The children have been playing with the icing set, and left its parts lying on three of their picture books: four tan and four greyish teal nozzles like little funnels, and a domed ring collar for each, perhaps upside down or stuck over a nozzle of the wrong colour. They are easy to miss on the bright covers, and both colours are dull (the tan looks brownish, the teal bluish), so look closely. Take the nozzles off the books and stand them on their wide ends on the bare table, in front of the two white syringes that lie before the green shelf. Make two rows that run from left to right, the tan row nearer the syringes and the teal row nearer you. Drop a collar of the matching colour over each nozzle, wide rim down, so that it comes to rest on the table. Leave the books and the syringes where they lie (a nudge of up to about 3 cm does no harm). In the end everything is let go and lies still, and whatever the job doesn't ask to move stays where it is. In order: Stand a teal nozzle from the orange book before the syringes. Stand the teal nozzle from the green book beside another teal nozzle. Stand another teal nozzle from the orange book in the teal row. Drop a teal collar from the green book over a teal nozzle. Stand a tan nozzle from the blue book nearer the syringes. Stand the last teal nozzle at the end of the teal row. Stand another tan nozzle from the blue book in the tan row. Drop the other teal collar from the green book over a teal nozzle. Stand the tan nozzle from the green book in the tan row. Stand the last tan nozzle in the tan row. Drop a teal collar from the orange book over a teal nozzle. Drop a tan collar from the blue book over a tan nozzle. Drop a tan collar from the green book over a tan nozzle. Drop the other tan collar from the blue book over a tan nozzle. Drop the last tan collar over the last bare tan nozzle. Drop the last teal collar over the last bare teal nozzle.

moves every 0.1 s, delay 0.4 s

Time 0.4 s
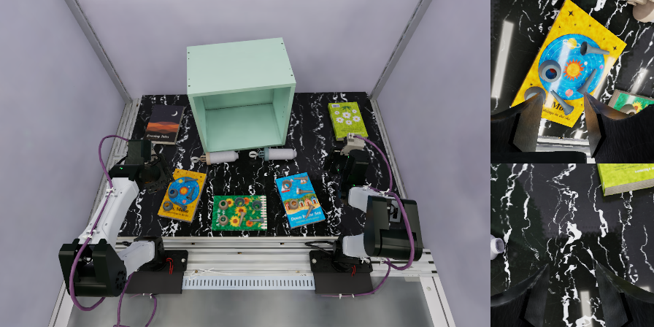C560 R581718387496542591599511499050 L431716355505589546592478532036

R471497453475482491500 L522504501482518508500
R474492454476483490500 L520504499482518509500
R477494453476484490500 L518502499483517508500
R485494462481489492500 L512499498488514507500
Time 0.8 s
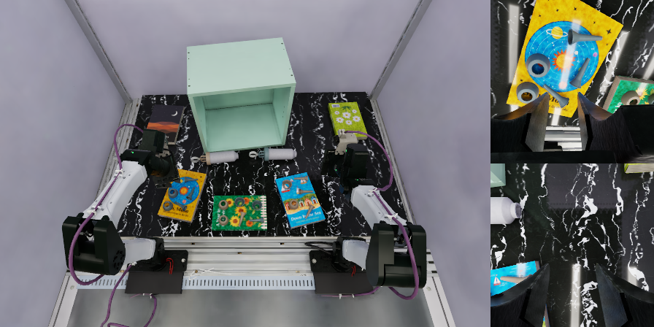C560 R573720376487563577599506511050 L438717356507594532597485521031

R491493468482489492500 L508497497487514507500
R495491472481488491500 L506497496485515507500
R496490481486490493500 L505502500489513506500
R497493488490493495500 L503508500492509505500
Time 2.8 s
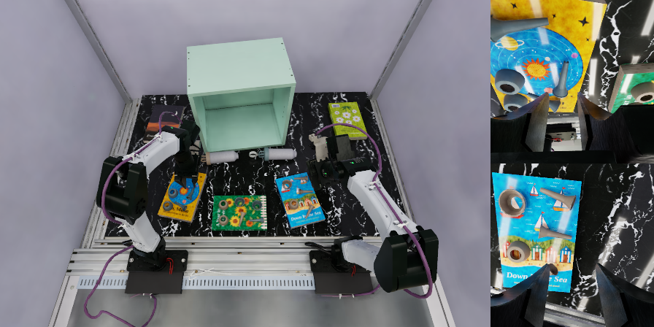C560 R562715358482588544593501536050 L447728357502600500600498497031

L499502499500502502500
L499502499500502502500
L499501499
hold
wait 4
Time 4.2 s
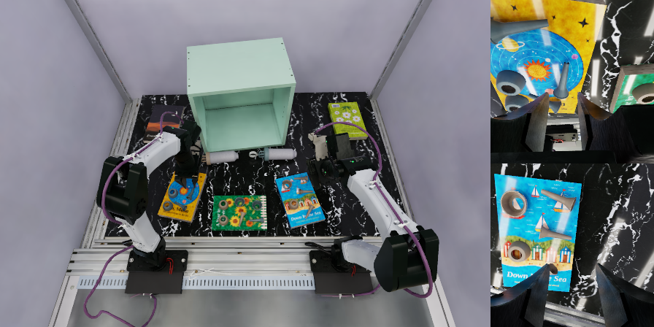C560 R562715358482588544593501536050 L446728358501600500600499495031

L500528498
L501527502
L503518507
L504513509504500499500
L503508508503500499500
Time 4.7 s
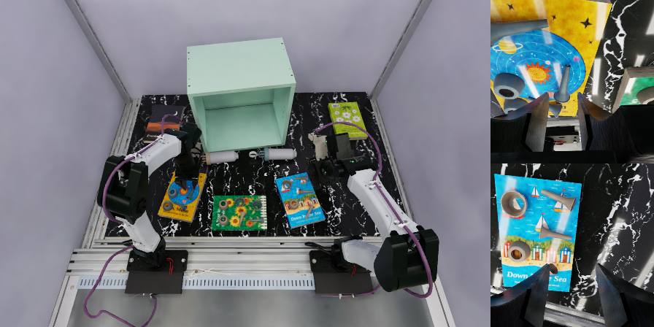C560 R562715358482588544593501536050 L446733355500600497600500495031

L503508507503500499500
L503507507503500499475
L503507507503500499475
L501507507503500500482
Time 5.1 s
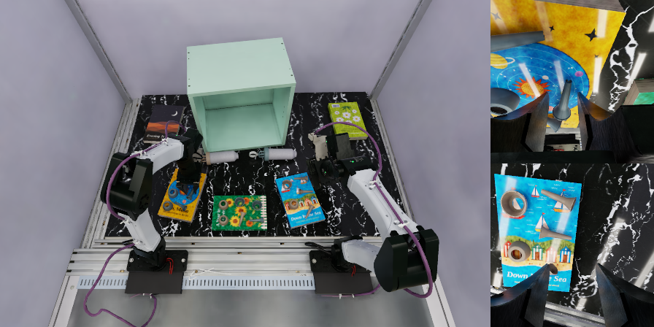C560 R562715358482588544593501536050 L446737355499600497600500494031

L497507506
L497507506
L496507506
R492501495498492497476 L496501506
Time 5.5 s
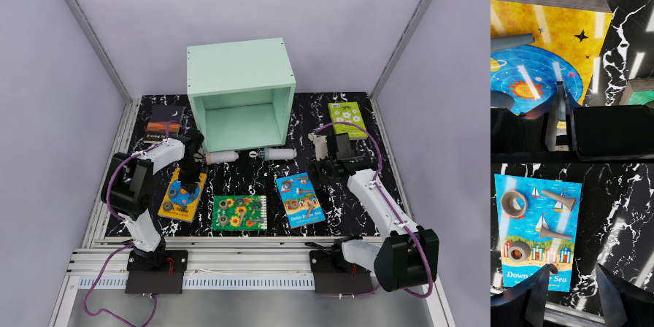C560 R562715358482588544593501536050 L447737355501600497600498494009

R483502490496485494476 L496495506
R471503484494479492483 L497482506
R465504479493477491500 L497469506
R476503483495484493500 L497468506
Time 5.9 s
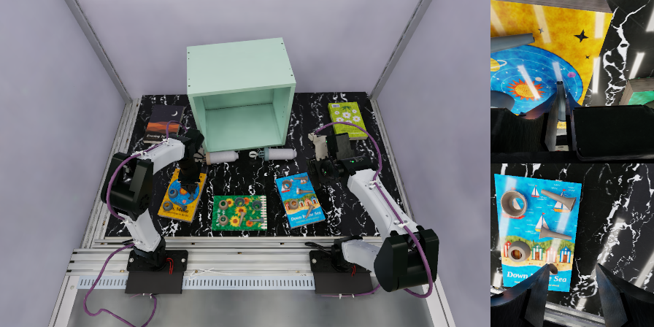C560 R562715358482588544593500537044 L447737355501600497600498494009

R477504482495485493500 L503461508507504495500
R476504481495484492500 L507457506511508490500
R480503485496487493500 L508461505511508490500
R475503482495484493500 L514463506513510487500
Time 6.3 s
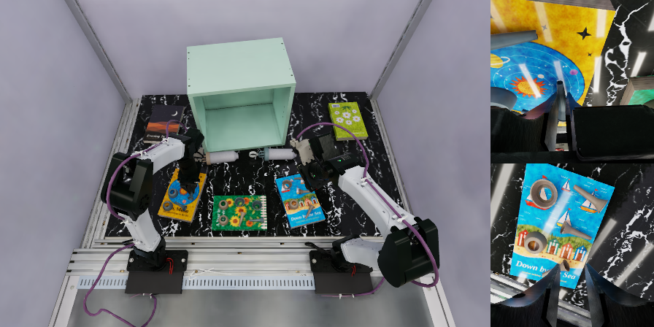C560 R550716352478592534580497559027 L447735356500600497600500494009

R475503481494485492500 L519470506513512485500
R480503485496488493500 L518477504510511487500
R475504482495485492500 L521482505512513485500
R476505480494484491500 L524486505513514484500
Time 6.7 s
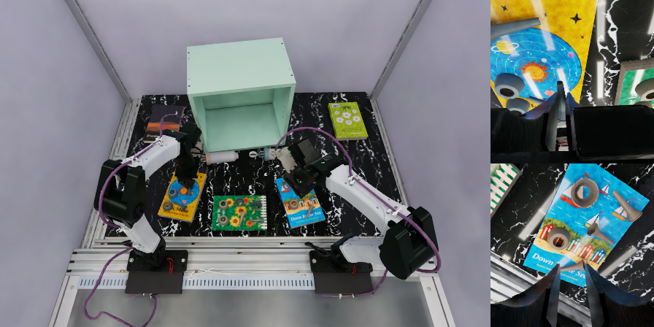C560 R542716348479594527569495572027 L447727357505600505599496486009

R481502485495488492500 L521490505511512486500
R476503482495485492500 L524489507513513484500
R477504480495484492500 L527488510516514483500
R482503484496487493500 L524489509514512485500
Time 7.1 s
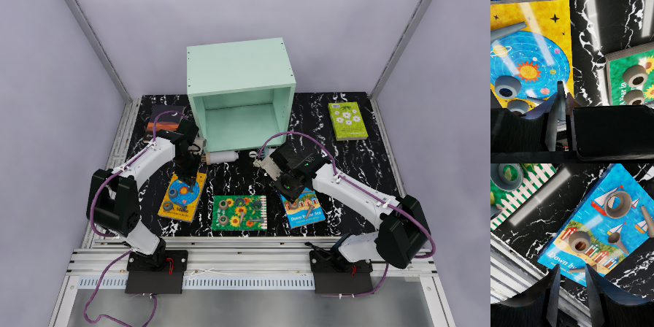C560 R534717343482596520556494583027 L451723357515598512596488475009

R478504481495484492500 L526487510515513483500
R478504481494484491500 L529486512517514481500
R482502485495487492500 L525487510514512484500
R478503481494484491500 L526485510516514483500
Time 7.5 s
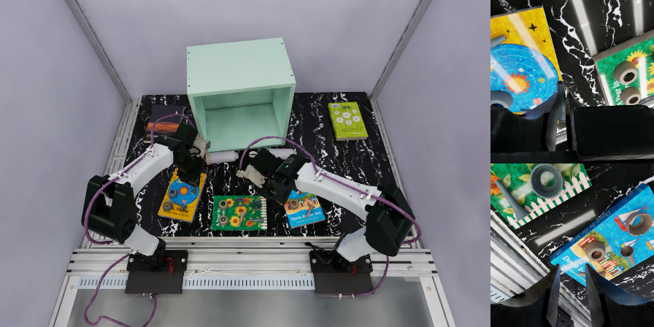C560 R523718338485598513540494592027 L455724356526595517591482463009

R479503479494483490500 L530483513517515481500
R483502483494486492500 L526485511515513483500
R487504483494483491500 L528484510516515482500
R495504486493482489500 L531482512518516480500
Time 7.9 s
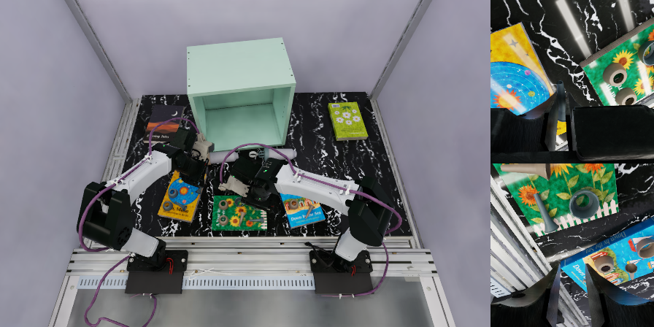C560 R514718333489599508525495597027 L460724357537590522585476453009

R496514491494486491500 L533482510520518478500
R498526493495490493500 L535480511521520477500
R503530494495495495500 L537478512523521476500
R503529496496498497500 L538476513523521475500
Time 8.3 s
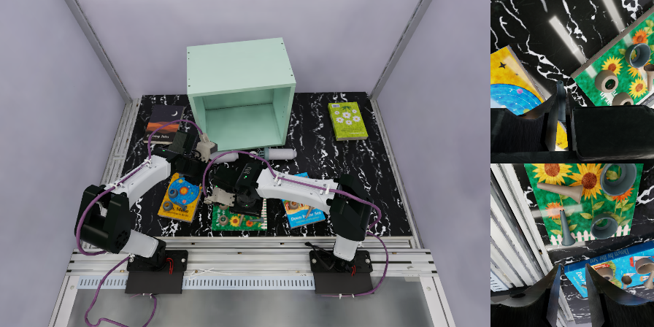C560 R507719330495600504508497600027 L464725358549583524576472441009

R504522496497499498500 L537476512523521475500
R505516496497500499500 L537475512523522475500
R506511495497500499500 L536476511523522475500
R507509495497500498500 L535478510522522476500
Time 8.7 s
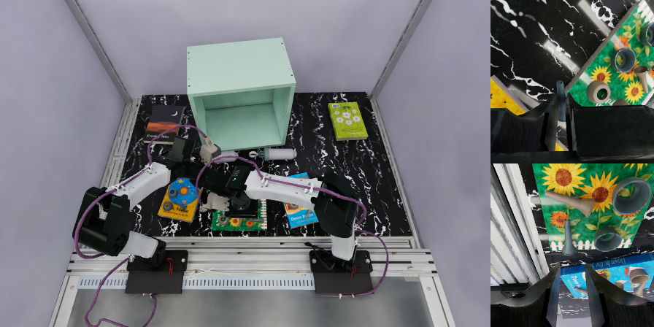C560 R504724329500600501499499600027 L471726359565572525561470427009

R508509494497500498500 L534480508522522476500
R508508494497500498500 L534477507522522476500
R508509494497500498500 L533475507523522476500
R509508494497500497500 L533473505523523476500
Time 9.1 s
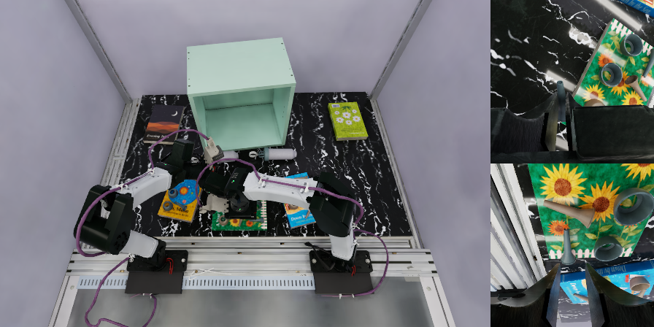C560 R504726330499600501499499600027 L479724360580555523543474414009

R509508494497500497500 L529472503523523476500
R509508494497500497500 L524473501523524476500
R509508494497500497500 L517482499519519481500
R509508494497500497500 L510489498514514486500
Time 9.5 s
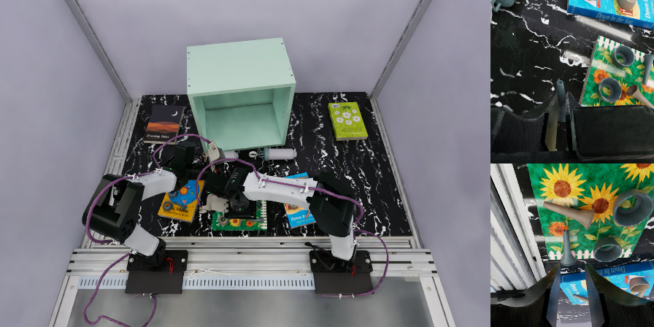C560 R503726330499600502499498600027 L486724363591538516525481405009

R509508494497500497500 L505494498511509491500
R508507494497500497500 L503495499509506493500
R506505496497501498500 L502496500507505494500
R503502498 L501497500506504495500
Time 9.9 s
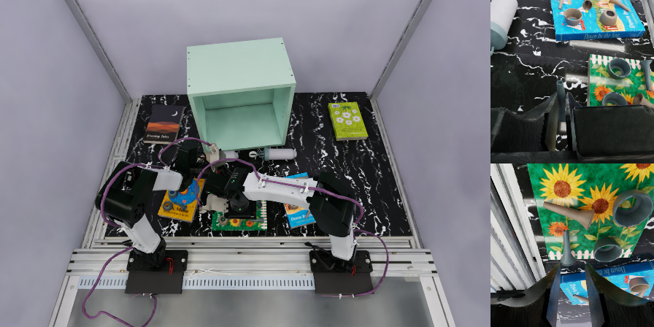C560 R504727330499600501499499600027 L492724363597523506508491401009

R502502498 L501498499505504495500
R503502499 L500498499504504496500
R503502499 L501499499504504496500
R503502499 L500496500504503496500
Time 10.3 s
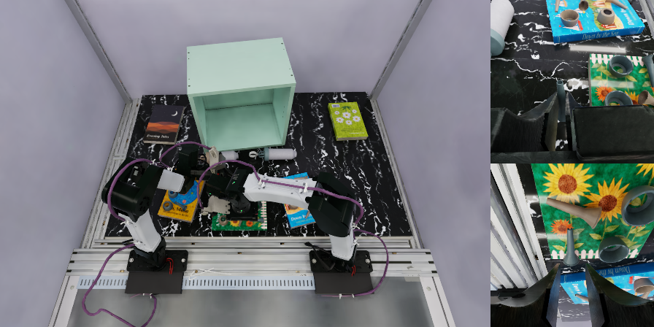C560 R505728328501600499499501600027 L492726363598520505506494400009

R503502499 L501493500504503496500
R503502499 L500491499504503496500
R503502499 L500490500503503496500
R503501500 L500491499503503496500
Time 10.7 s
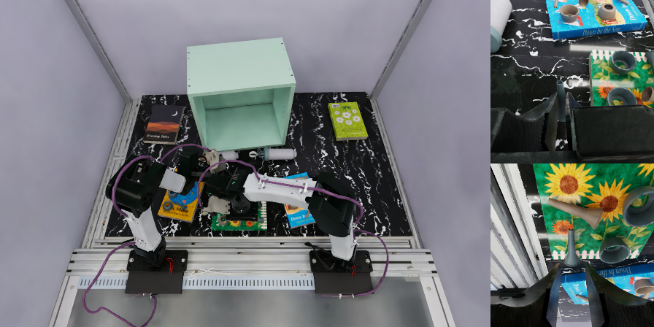C560 R505728328500600499499501600027 L492729363598520505506495400009

R502501500 L500491499503503496500
L500491499502503496500
L500492498502503497500
L500492498502503497500
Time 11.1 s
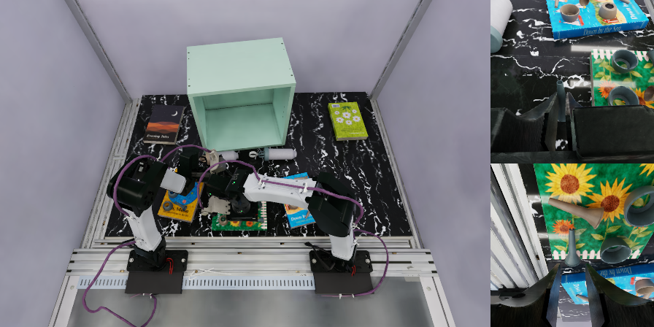C560 R505728328501600499499501600027 L492729363598520505506496400009

L500492498502503497500
L500492498501503497500
L500492498501503497500
L500492498501503497500
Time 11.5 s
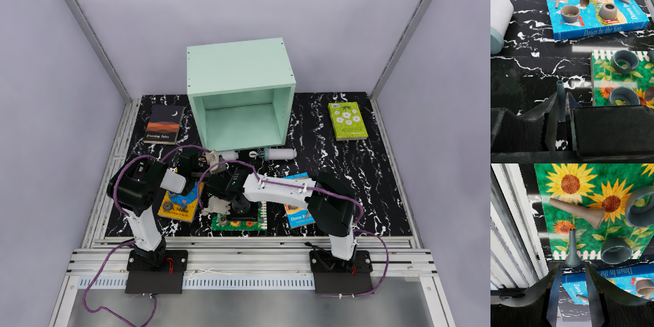C560 R505728328501600499499502600027 L492728363598519505506497400009

L500492498501503497500
L500492498502503497500
L500492499501503497500
L500493500502502497500
L500494501502502498500
L500494501
L500495501
L500495501
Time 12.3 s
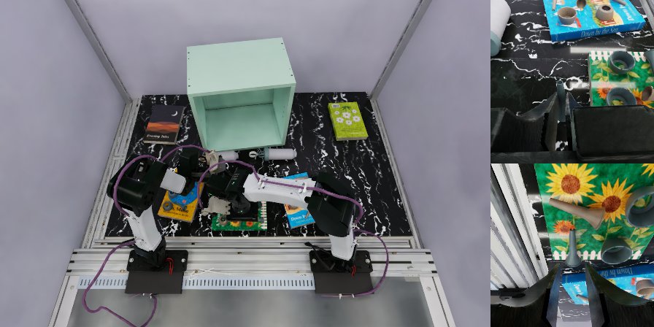C560 R505728328501600499499502600027 L493728362598518503503497400009

L500496501
L499495502
L499495502
L499496502
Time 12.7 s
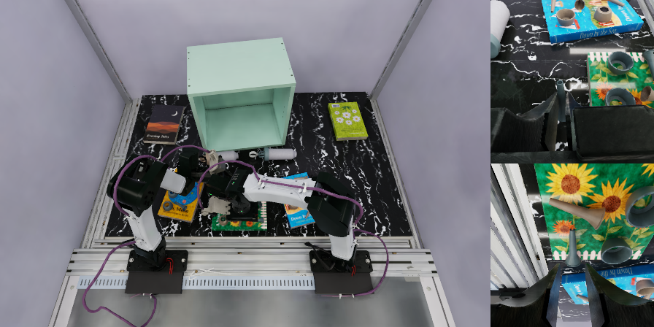C560 R505729328501600498499502600027 L493728362598518502503497400009

R497510500 L499502502
R495519501 L498508503
R496525501 L498515503
R496526502 L499517503
R495519502 L499512504503500498500
R493512503502500504500 L499507504504500498500
R493507503502500504500 L499502504504500498500
R495505503502500503500 L499500503503500498500
R495503502501500502479 L499501502502500499521
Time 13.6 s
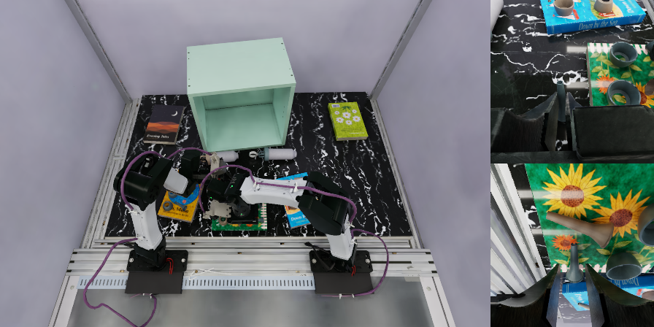C560 R506736328504600497499503600027 L493734362598519501502495400009

R495503502501500502479 L498500502501500499521
R496503502501500502486 L498500502501500499518
R497503501 L498499502
R497503500 L498499502
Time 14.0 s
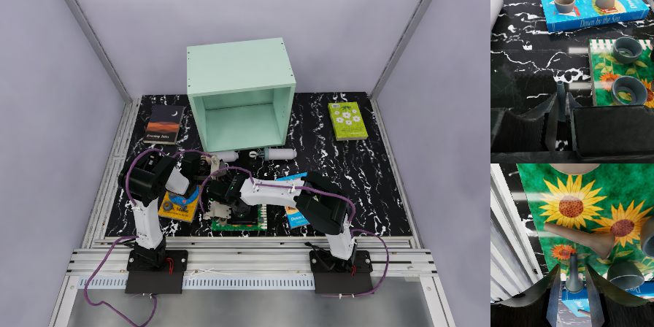C560 R506738328503600498499502600020 L493735362598517501502498400012

R497503500 L498499501
R497503500 L498499502
R497497501 L498489501
R497491501 L498479501
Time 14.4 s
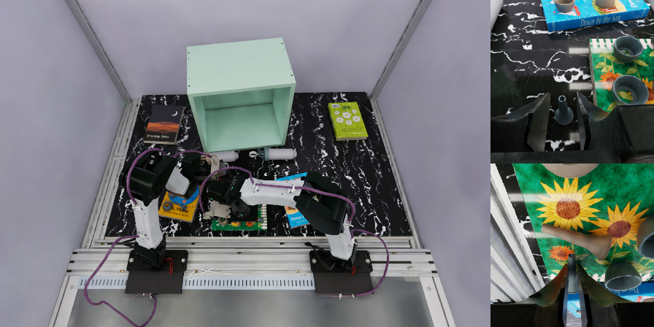C560 R505738328503600498499502600009 L493735362598517501502498400029

R497477501 L499463501
R497463500 L499447501
R494452506501500511500 L492450503501500507500
R493444511501500519500 L486461504499500516500
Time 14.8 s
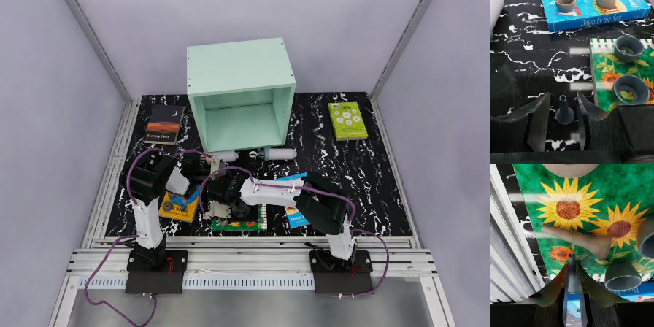C560 R505738328503600498499502600009 L493734362598517501502497400029

R495441517501499526500 L476479506498500524500
R497442523501499529500 L466496503495499529500
R498454525501497529500 L457509498493498533500
R494464524501496529500 L452511496494498535500
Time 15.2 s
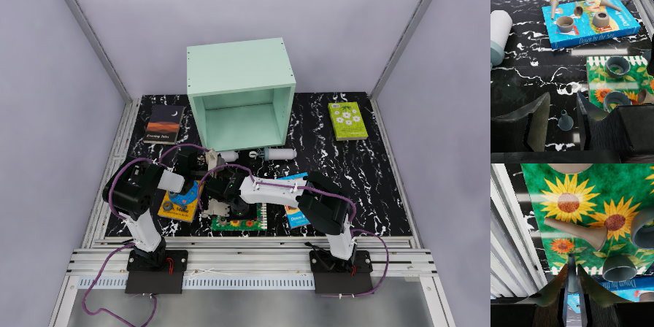C560 R504732328498600498500502600009 L492720363598519501501502400029

R490475524502495530500 L451507495496500535500
R487479525503495532500 L452504494497501534500
R485481527504494534500 L452502494497501533500
R482480528506494535500 L452502495497501533500
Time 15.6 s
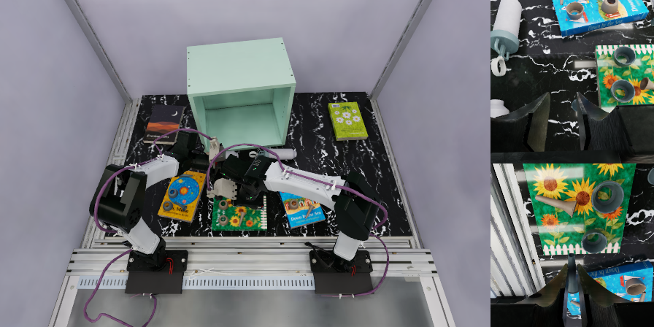C560 R505718336473596497503504600009 L485718368591542503503501400029

R480478530507494536500 L452502496497501533500
R479477530508494537500 L452503498497501533500
R479475531508495538500 L451504499497500532500
R479474531509495538500 L451502499497500532500
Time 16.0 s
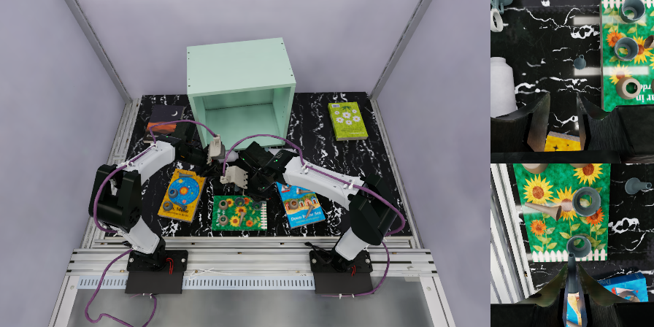C560 R506718342451587495504508600009 L473719368575566502502501400029

R479471531510495538500 L451500500497500532500
R480469531511494538500 L451498502498500532500
R481471532511495538500 L452497502498500533500
R483476531509495537500 L451497501498500533500
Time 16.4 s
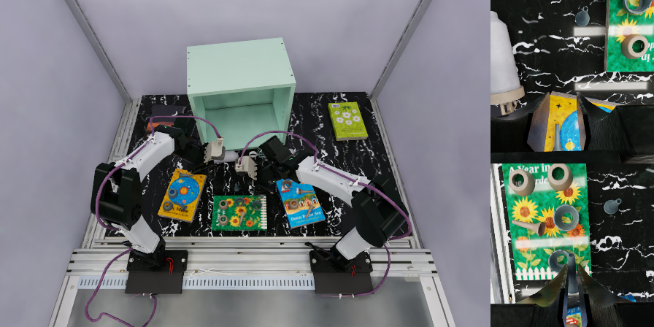C560 R505720349430571495504510599009 L462720369554584501502500400029

R485488526508496536500 L457496501498500533500
R486494521508496536500 L464496500499501533500
R488495515509496528500 L476501500499501525500
R489489512511496521500 L485505500499501516500
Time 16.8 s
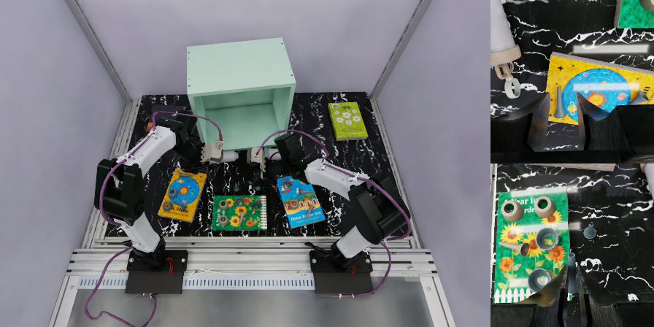C560 R502718358412547498502507600009 L450721371529596500503499400029

R490483511513496515500 L490507501499499509500
R493483509512497511500 L492508501499498506500
R496489507510498507500 L495508501500498505500
R498495505507499505500 L495509500500499504500
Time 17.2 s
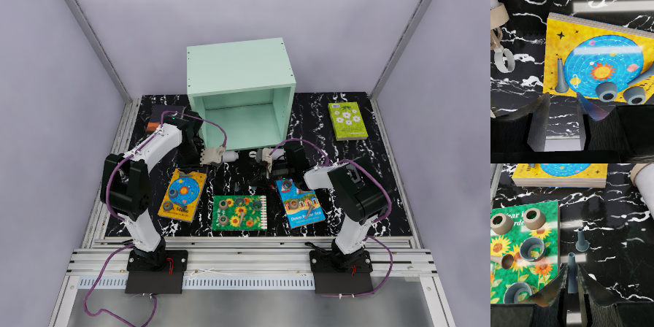C560 R500726360404526497500512599009 L443723371506600499501499400029

R499499504506499504500 L496510498499499504500
R499499504505499503500 L496510498499499503500
R499500504505499503500 L497510498499499503500
R500497504505499503500 L496507497499499503500
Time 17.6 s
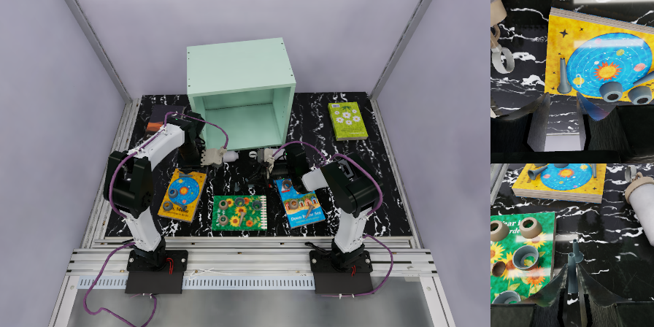C560 R499725362402520497498506600009 L442726373504600500501500400029

R500495504505499503500 L496504497499499503500
R500493504505499503500 L496502497498499503500
R500491504505499503500 L496501496498499503500
R500492504505500503500 L496501495498499503500
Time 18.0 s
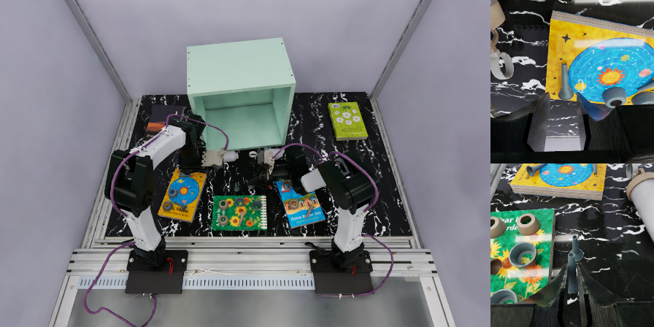C560 R499728362402520497498506600009 L442729373503600500501500400029

R500493504504500502500 L496500495498499503500
R500493504504500502500 L496499496498499503500
R500493505504500502500 L496499496498499503500
R500493505504500502500 L496499496498499503500
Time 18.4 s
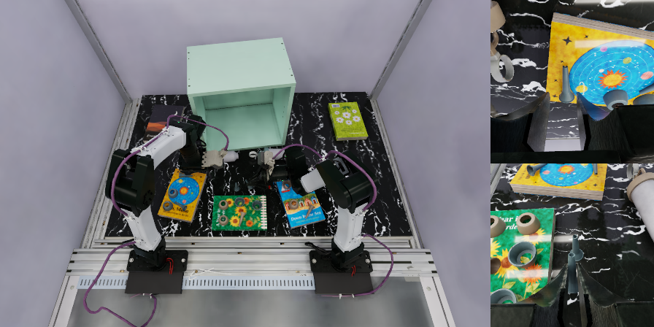C560 R499727362402519497497505600009 L442729373503600500501500400029

R500493505504500502500 L496499496499499503500
R500493505504500502500 L496499496499499503500
R500493505504500502500 L496499496499499503500
R500493505504500502500 L497499496498499503500
R500494504503500502500 L497499495498499502500
R499495502 L497499496
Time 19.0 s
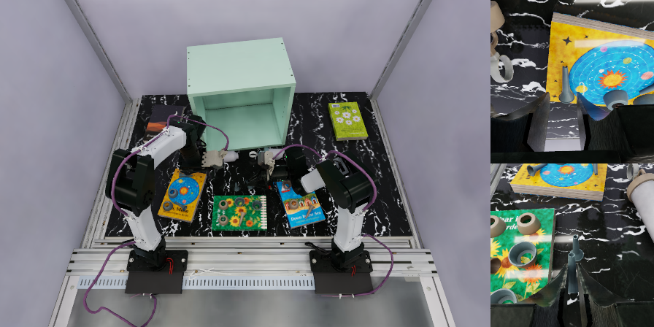C560 R499727362402519497497505600009 L442729373503600500501500400029

R499496501 L497499496
R499497501 L497498496
R499498501 L497498496
R500498501 L497498496
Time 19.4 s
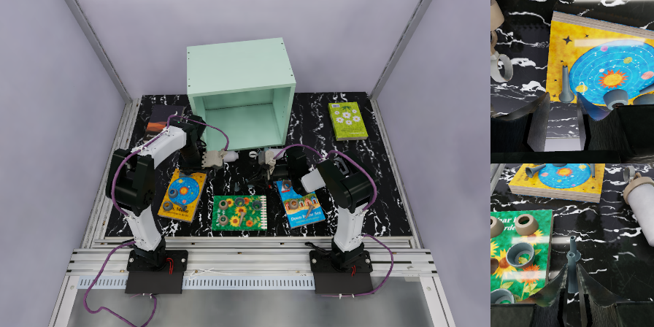C560 R499726363402518497498502600009 L442729373503600500501500400029

R500498501 L497498496
L497498496
L497498496
L498499497
L499499498
R499498501 L499499499
hold
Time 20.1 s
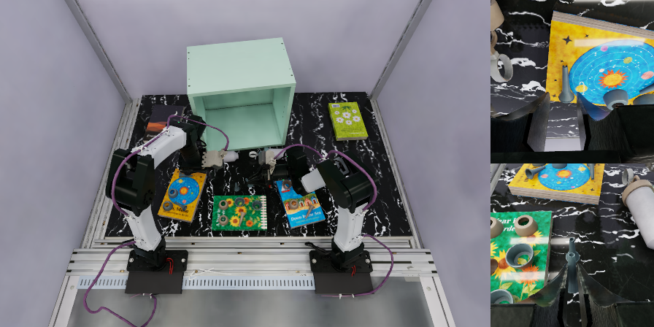C560 R499726363402517497498502600009 L442729373502600499502499400029

R501508502 L499507500
R503518504 L499516501
R503521504 L499522500
R502517503 L499526500
R500506502503499501500 L499521501
